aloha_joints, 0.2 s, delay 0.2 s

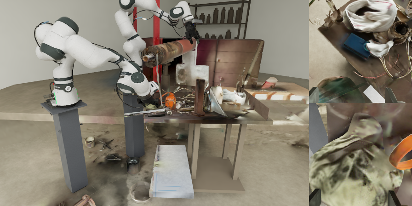R joints 151 -65 -124 -119 -15 149 -95, 421 90 14, -35 60 -71, 86 50 0, 89. L joints 21 -29 29 -138 -10 130 54, 352 648 386, 47 -2 -88, -1 -100 1, 89. Camera 1351 -770 505, -68 65 -35, 69 72 0
[0.366, -0.499, 0.507, -2.412, -0.174, 2.268, 0.943, 1.00, 2.632, -1.134, -2.169, -2.074, -0.259, 2.606, -1.666, 1.00]

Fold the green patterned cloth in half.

[0.366, -0.499, 0.507, -2.412, -0.174, 2.268, 0.943, 1.00, 2.662, -1.187, -2.165, -1.991, -0.309, 2.540, -1.660, 1.00]
